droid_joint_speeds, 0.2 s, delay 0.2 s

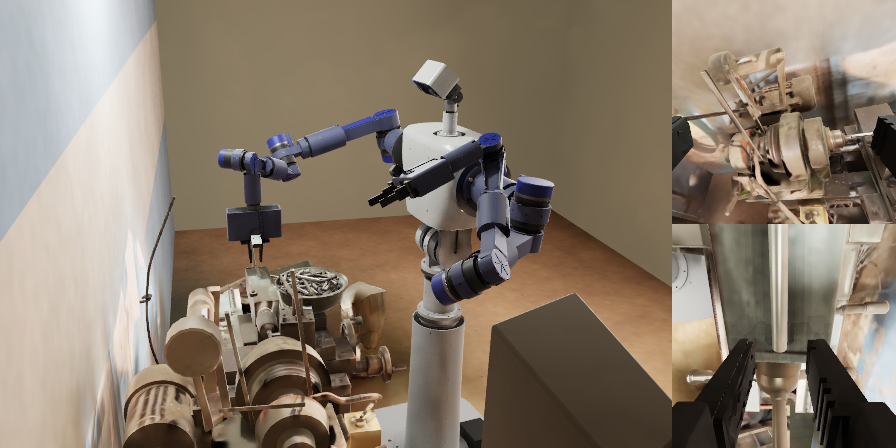R joints -15 90 35 -60 58 111 -34, 548 -98 229, 0 0 -100, 99 -12 0, 22. L joints -7 52 -50 -143 -63 125 -58, 384 399 533, 92 0 -38, -12 -95 -29, 82. Camera 947 1680 990, -32 -88 -34, -94 34 0

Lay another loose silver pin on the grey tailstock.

[0.14, 0.51, 0.08, 0.42, -0.15, 0.00, 0.56, 0.73, 0.00, 0.00, 0.00, 0.00, 0.00, 0.00, 0.00, 0.00]
